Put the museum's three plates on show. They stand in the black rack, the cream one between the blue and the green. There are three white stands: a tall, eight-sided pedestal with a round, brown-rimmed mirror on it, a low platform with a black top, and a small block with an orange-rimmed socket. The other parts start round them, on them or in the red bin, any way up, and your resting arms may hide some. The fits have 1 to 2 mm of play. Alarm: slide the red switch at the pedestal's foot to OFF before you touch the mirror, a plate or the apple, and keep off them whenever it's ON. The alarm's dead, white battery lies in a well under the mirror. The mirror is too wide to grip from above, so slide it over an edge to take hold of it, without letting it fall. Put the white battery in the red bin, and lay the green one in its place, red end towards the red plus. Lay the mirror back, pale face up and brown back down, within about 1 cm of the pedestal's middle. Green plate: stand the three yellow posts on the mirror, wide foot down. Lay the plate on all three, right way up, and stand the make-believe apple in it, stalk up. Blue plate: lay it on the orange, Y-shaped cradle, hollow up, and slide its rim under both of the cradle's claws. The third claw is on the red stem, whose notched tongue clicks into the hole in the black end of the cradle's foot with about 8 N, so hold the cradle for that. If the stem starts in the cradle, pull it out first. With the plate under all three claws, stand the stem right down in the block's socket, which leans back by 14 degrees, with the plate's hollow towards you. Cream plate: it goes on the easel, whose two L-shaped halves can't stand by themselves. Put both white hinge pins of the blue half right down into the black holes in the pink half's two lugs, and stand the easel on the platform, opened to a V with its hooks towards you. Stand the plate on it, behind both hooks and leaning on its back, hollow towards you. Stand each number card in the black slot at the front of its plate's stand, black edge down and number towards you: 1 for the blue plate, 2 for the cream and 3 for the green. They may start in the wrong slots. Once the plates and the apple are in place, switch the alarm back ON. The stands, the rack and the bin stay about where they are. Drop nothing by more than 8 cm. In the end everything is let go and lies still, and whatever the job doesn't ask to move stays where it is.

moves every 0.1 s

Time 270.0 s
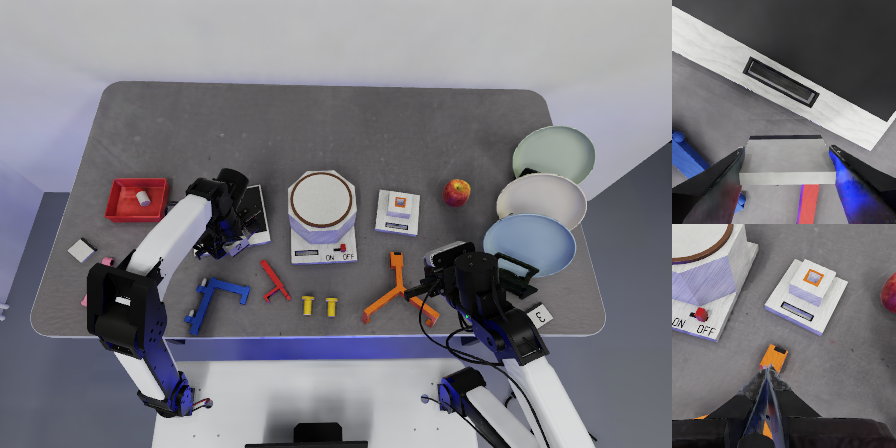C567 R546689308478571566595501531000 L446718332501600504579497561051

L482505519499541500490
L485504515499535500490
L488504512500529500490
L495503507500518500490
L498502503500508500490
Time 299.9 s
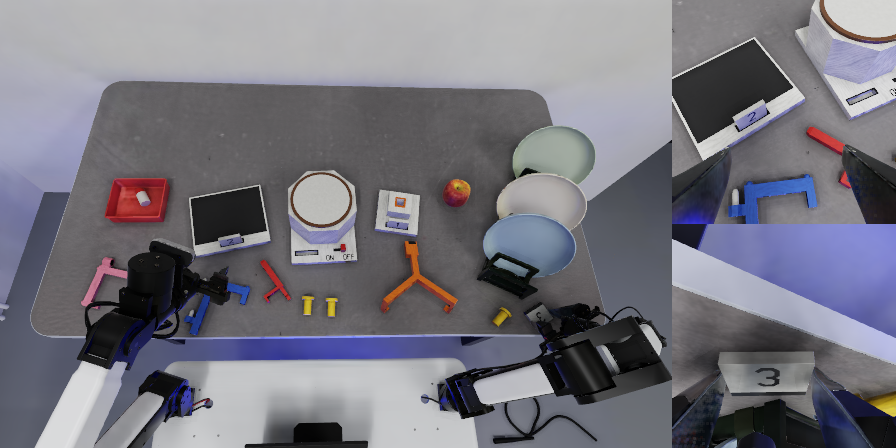C567 R630733299471585545412495453051 L443683306527570566593500462068

R500481500
R499475500
R498475500
R497485500
R497493500
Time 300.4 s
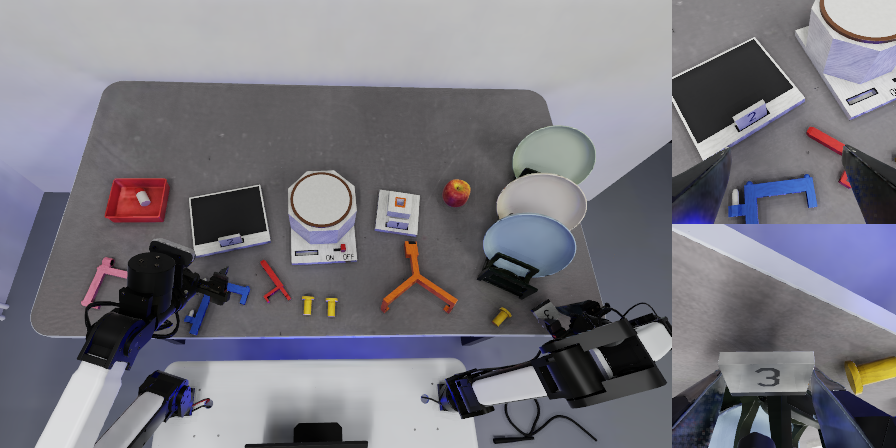C567 R631725299472585544412495453051 L443683306527570566593500462068

R498497500
R499498501
R500498501
R500498501
hold
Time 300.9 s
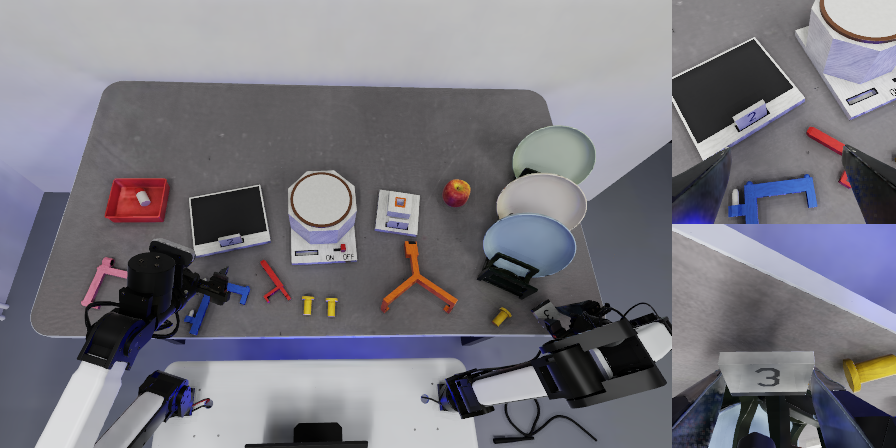C567 R630725299471585544412495453051 L443683306527570566593500462068

hold
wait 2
R494485497497496490490
R487470493494493480490
R472458491492487470490
R462457491491482467490
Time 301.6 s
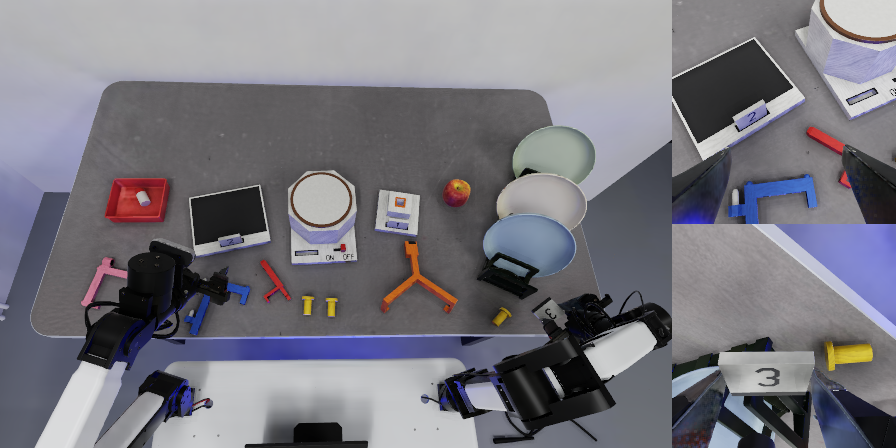C567 R622712297492592538420517442051 L443683306527570566593500462068

R449467498494476470490
R441479505496473475490
R436495512499471484490
R437503516501471489490
R437508519501472492490
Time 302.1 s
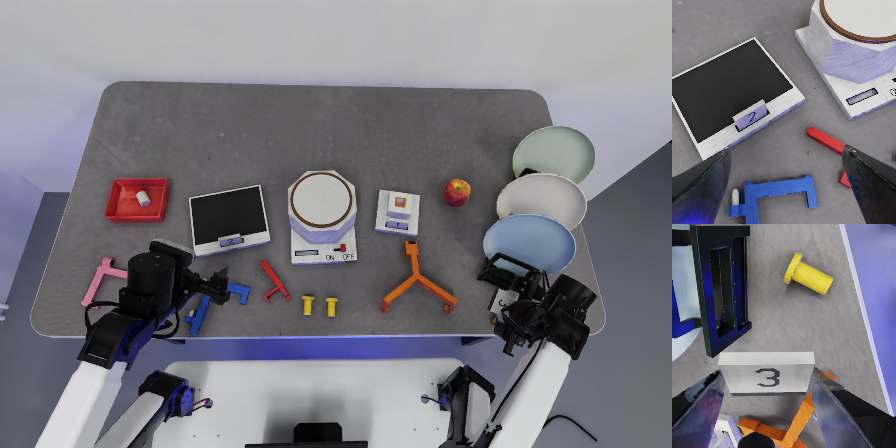C567 R589705300503592538465537414051 L443683306527570566593500462068

R438507520503473492490
R439506522504473492490
R439505523504474492490
R439505524505474492490
R439505525505474492490
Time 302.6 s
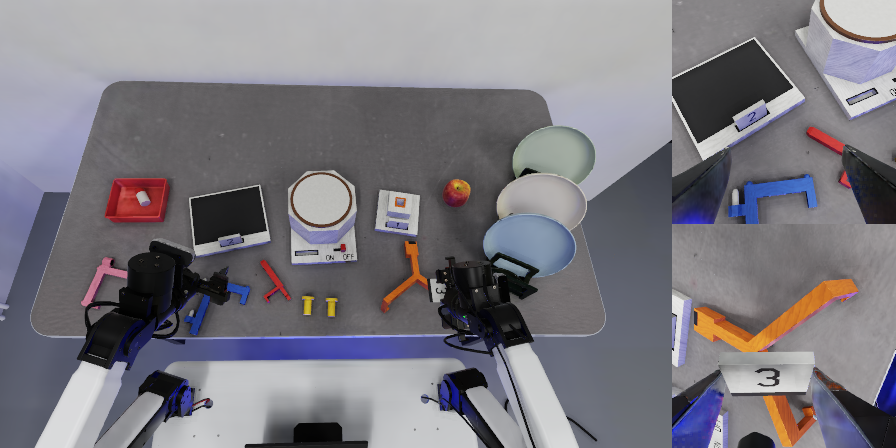C567 R555709306493591541516541410051 L443683306527570566593500462068

R438506526507474491490
R436504528508474490490
R436503531512474487490
R435504532514473484490
R436506532517472480490
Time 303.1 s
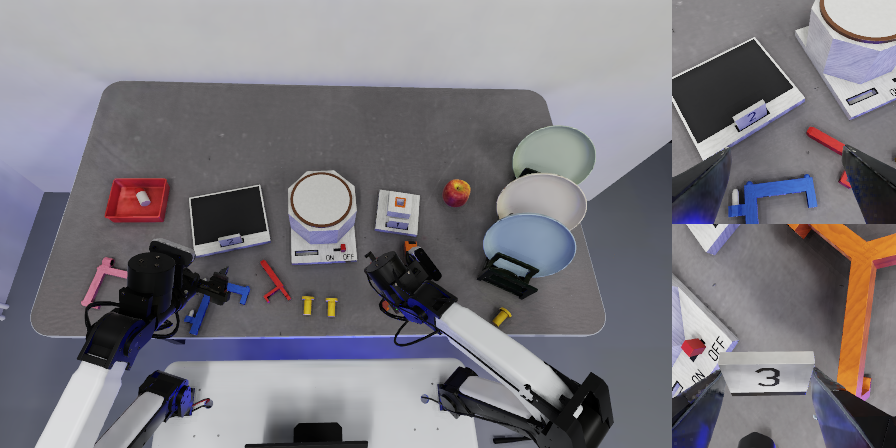C567 R523715313492588547563541434051 L443683306527570566593500462068

R436506533519472478490
R438507533522474475490
R440507534524475473490
R443507533526476472490
R445507533528476472490
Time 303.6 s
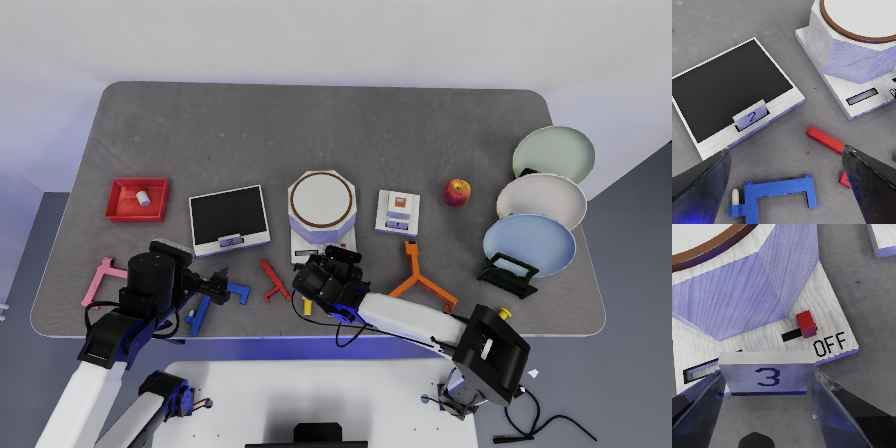C567 R495724323499570571596521481051 L443683306527570566593500462068

R454505528525480475490
R461502524521484480490
R478497515513491489490
R491496507507497496490
R498495503503500499490
